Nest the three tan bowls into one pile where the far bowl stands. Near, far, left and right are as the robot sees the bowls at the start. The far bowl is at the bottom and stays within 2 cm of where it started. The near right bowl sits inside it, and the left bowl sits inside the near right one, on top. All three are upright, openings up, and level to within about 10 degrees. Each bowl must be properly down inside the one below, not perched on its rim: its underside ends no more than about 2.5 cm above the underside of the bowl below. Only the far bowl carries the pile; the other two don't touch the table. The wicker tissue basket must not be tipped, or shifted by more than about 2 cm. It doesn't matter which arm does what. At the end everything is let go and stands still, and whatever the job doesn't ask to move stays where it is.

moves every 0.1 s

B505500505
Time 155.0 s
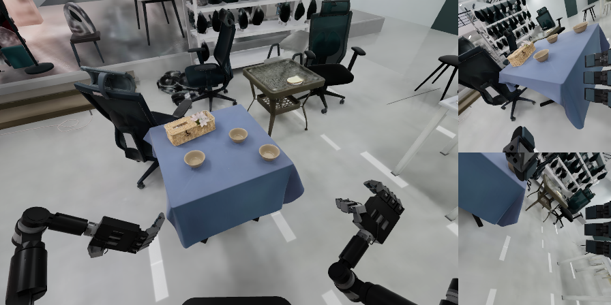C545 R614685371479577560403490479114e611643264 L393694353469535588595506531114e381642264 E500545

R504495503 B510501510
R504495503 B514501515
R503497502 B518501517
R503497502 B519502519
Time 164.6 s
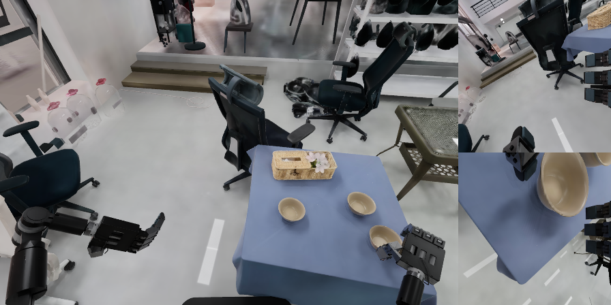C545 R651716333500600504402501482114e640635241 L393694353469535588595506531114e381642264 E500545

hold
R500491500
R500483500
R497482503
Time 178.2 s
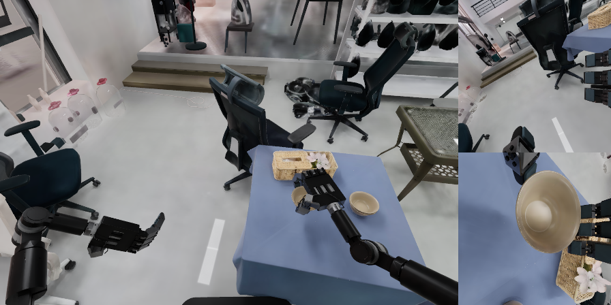C545 R569695378496600503458501409076e637637271 L393694353469535588595506531114e381642264 E500545

hold
hold
hold
hold
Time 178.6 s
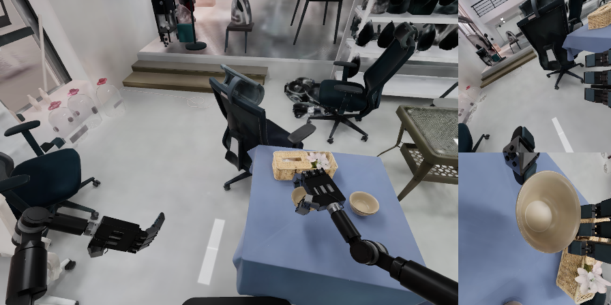C545 R569695378496600503458501409076e638636271 L393694353469535588595506531114e381642265 E500545

R544506509499508499500e511496497
R642512524498525496500e537483493
R618509519498520496500e531486495
R643495514501524496500e536480493
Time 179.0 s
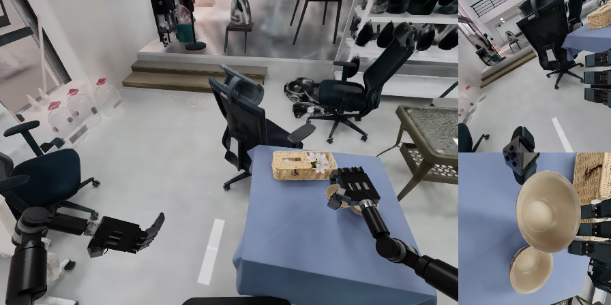C545 R611699385500600501436501423076e647632269 L394694354469535588595506531114e381642265 E500545

R643488508502524496500e535478493
R590488505502515496500e521486496
R518496499
R499500500
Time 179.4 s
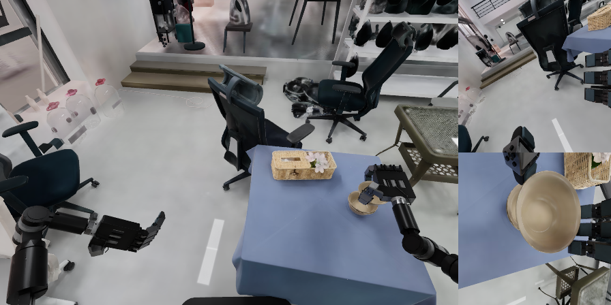C545 R642696387504600503424505436076e654627268 L394693354469535588595506531114e381642265 E500545

hold
hold
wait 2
R497506501
R496512502499499500500
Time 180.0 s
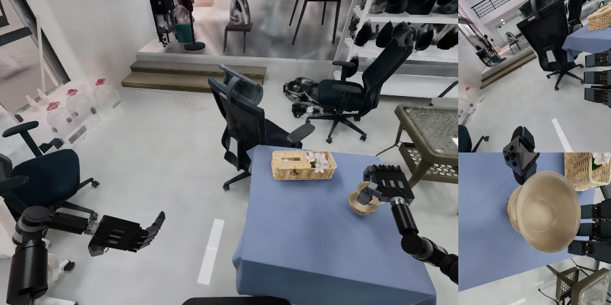C545 R641697387504600503424505435076e654628268 L394693354469535588595506531114e381642265 E500545

R495514503
R496510502
R496511502
R497513501
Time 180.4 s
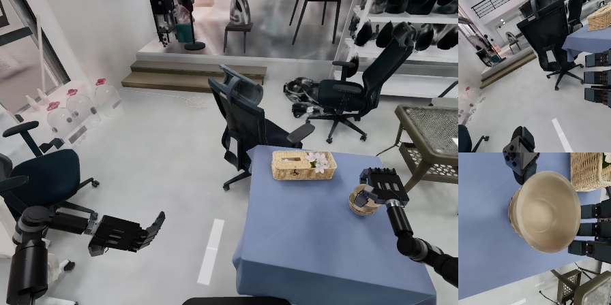C545 R639702388504600502424504435076e651629270 L394693354469535588595506531114e381642265 E500545

R497514501
R498509501
R499509501
R499512501
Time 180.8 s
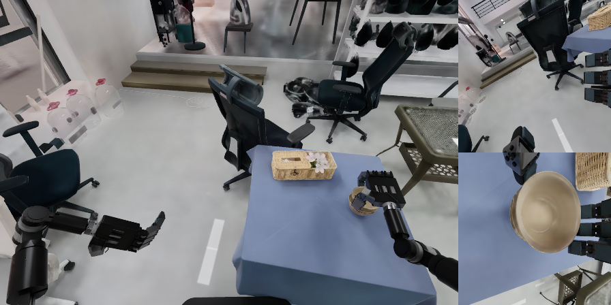C545 R639707388504600502424504435076e647631272 L394693354469535588595506531114e381642265 E500545

R499510501
R499508501
R500508500
R500506500
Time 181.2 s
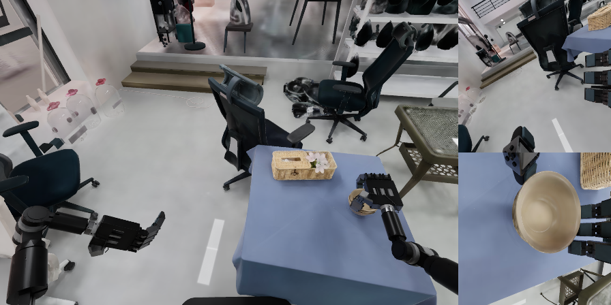C545 R639711388504600502424504435076e645632274 L394693354469535588595506531114e381642265 E500545

R500504500
R499502501499500500531
R499501501499500500531
R500500500500500500510
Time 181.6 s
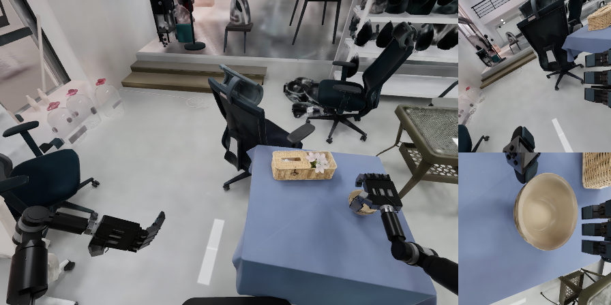C545 R639711388504600501424504435106e644632274 L394693354469535588595506531114e381642265 E500545

hold
hold
hold
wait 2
R500480500500500500509
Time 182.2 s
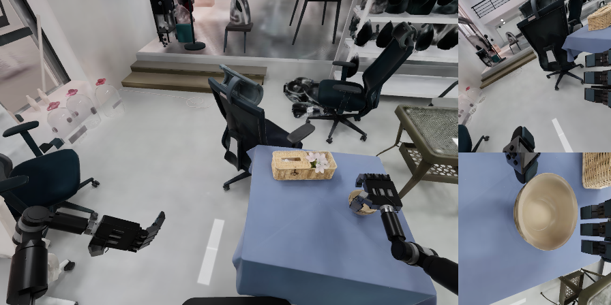C545 R638710388504600501425504435108e645632273 L394693354469535588595506531114e381642265 E500545

R500460500500500500509
R499455493
R499458484
R495460474
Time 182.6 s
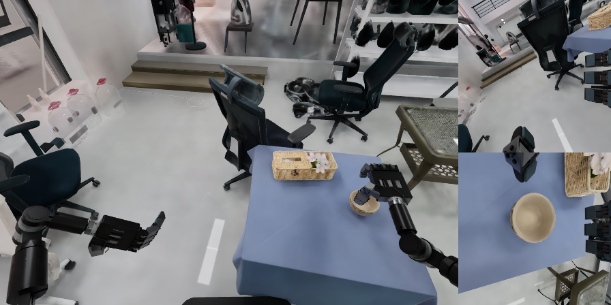C545 R636692384504600502425504435114e655627265 L394693354469535588595506531114e381642265 E500545

R493460468
R496477479
R499495493
hold
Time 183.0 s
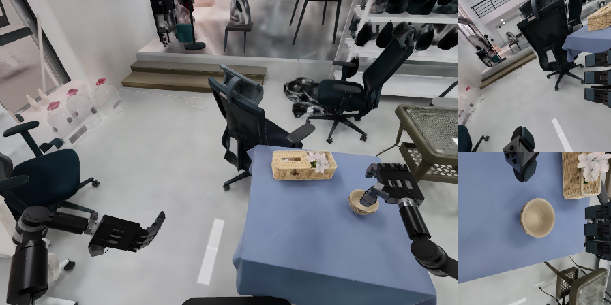C545 R635684377503600502424504435114e660623258 L394693354469535588595506531114e381642265 E500545

hold
hold
hold
hold
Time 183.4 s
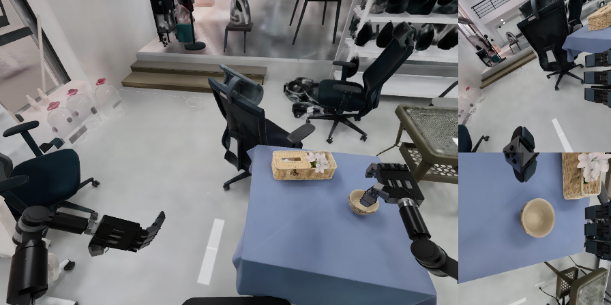C545 R635684377503600502424504435114e660623258 L394693354469535588595506531114e381642265 E500545

hold
hold
hold
hold
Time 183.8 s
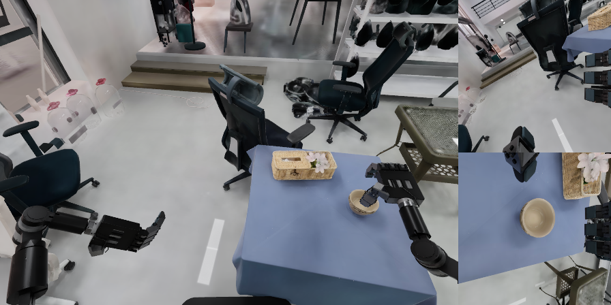C545 R635684377503600502424504435114e660623258 L394693354469535588595506531114e381642265 E500545

hold
hold
hold
hold
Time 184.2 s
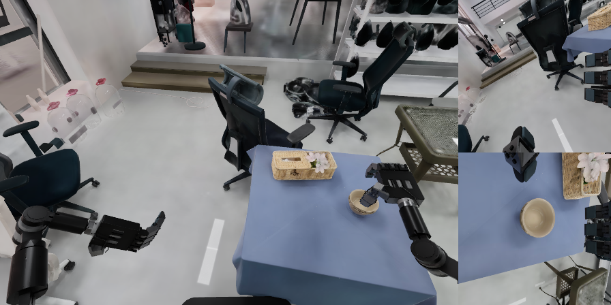C545 R635684377503600502424504435114e660623258 L394693354469535588595506531114e381642265 E500545

done
